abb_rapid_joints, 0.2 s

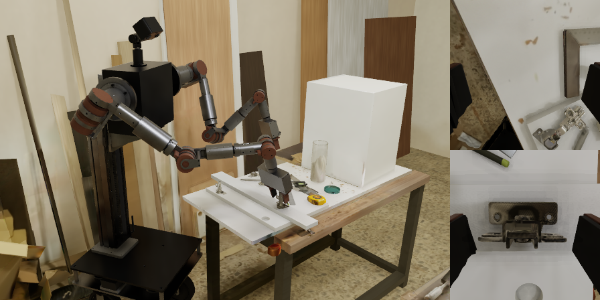R joints -37 97 80 -42 17 77 -34, 614 -30 92, 19 29 -94, 84 -54 0, 65. L joints -114 -106 74 -119 23 119 -25, 470 449 141, 30 1 -95, 60 -78 19, 72. Camera 941 -1617 887, -32 88 -34, 94 34 0
T_ROB_R: MoveAbsJ [-37.4,96.6,79.8,-42.3,17.1,77.2,-34.1], vmax, fine, tool0;
T_ROB_R: g_MoveTo 64.9;
T_ROB_L: MoveAbsJ [-114.5,-106.4,74.4,-119.3,22.7,119.0,-25.0], vmax, fine, tool0;
T_ROB_L: g_MoveTo 72.0;

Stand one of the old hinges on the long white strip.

T_ROB_R: g_MoveTo 72.0;
